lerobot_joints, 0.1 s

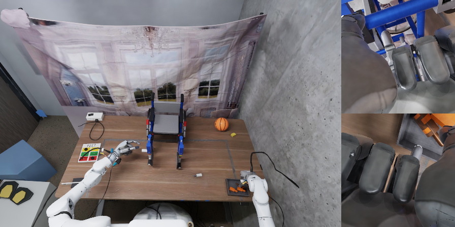R joints -89 -47 31 -111 -49 -3 53, 371 -542 56, -24 -12 -96, -84 52 14, 31, tips -56 -136 234, -51 -175 234, -25 -138 135, -4 -141 131, 14 -147 123. L joints 32 63 57 -83 -66 -21 -18, 573 174 197, -5 -100 -2, 88 -4 -46, 31, tips -62 142 220, -61 183 221, -30 148 124, -9 149 120, 11 155 112. Camera -74 -9 1244, 67 -3 -74, -1 -100 3
{"right_j1.pos": -88.8, "right_j2.pos": -46.6, "right_j3.pos": 30.5, "right_j4.pos": -110.6, "right_j5.pos": -48.8, "right_j6.pos": -2.7, "right_j7.pos": 53.5, "right_grip.pos": 33, "right_thumb_x.pos": -55.6, "right_thumb_y.pos": -135.8, "right_thumb_z.pos": 234.4, "right_index_x.pos": -51.4, "right_index_y.pos": -175.0, "right_index_z.pos": 234.3, "right_middle_x.pos": -25.1, "right_middle_y.pos": -138.3, "right_middle_z.pos": 135.1, "right_ring_x.pos": -4.5, "right_ring_y.pos": -140.7, "right_ring_z.pos": 131.1, "right_little_x.pos": 14.5, "right_little_y.pos": -147.3, "right_little_z.pos": 122.9, "left_j1.pos": 31.8, "left_j2.pos": 62.9, "left_j3.pos": 56.6, "left_j4.pos": -83.3, "left_j5.pos": -65.7, "left_j6.pos": -21.5, "left_j7.pos": -18.0, "left_grip.pos": 33, "left_thumb_x.pos": -61.9, "left_thumb_y.pos": 142.0, "left_thumb_z.pos": 220.1, "left_index_x.pos": -60.9, "left_index_y.pos": 183.4, "left_index_z.pos": 221.5, "left_middle_x.pos": -30.1, "left_middle_y.pos": 147.7, "left_middle_z.pos": 123.5, "left_ring_x.pos": -9.0, "left_ring_y.pos": 148.9, "left_ring_z.pos": 120.1, "left_little_x.pos": 10.5, "left_little_y.pos": 154.8, "left_little_z.pos": 112.4}

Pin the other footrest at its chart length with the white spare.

{"right_j1.pos": -89.8, "right_j2.pos": -46.4, "right_j3.pos": 34.9, "right_j4.pos": -113.9, "right_j5.pos": -44.2, "right_j6.pos": -0.6, "right_j7.pos": 55.7, "right_grip.pos": 37, "right_thumb_x.pos": -55.6, "right_thumb_y.pos": -135.8, "right_thumb_z.pos": 234.4, "right_index_x.pos": -51.1, "right_index_y.pos": -174.2, "right_index_z.pos": 234.1, "right_middle_x.pos": -25.1, "right_middle_y.pos": -138.4, "right_middle_z.pos": 134.9, "right_ring_x.pos": -4.5, "right_ring_y.pos": -140.7, "right_ring_z.pos": 131.1, "right_little_x.pos": 14.5, "right_little_y.pos": -147.3, "right_little_z.pos": 122.9, "left_j1.pos": 31.8, "left_j2.pos": 62.9, "left_j3.pos": 56.6, "left_j4.pos": -83.3, "left_j5.pos": -65.7, "left_j6.pos": -21.5, "left_j7.pos": -18.0, "left_grip.pos": 35, "left_thumb_x.pos": -61.7, "left_thumb_y.pos": 142.4, "left_thumb_z.pos": 220.0, "left_index_x.pos": -60.8, "left_index_y.pos": 183.1, "left_index_z.pos": 221.4, "left_middle_x.pos": -30.1, "left_middle_y.pos": 147.7, "left_middle_z.pos": 123.5, "left_ring_x.pos": -9.0, "left_ring_y.pos": 148.9, "left_ring_z.pos": 120.1, "left_little_x.pos": 10.5, "left_little_y.pos": 154.8, "left_little_z.pos": 112.4}
